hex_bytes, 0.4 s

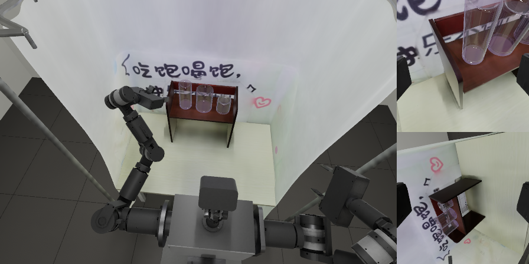R 446 736 306, -2 69 73, -25 70 -67, 86. L -177 824 773, 45 59 67, 85 -5 -53, 86. Camera 1310, 2 83 56, 100 -2 0

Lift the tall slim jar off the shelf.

55A7AC77174476C94500099089EC1E60497E9E4000
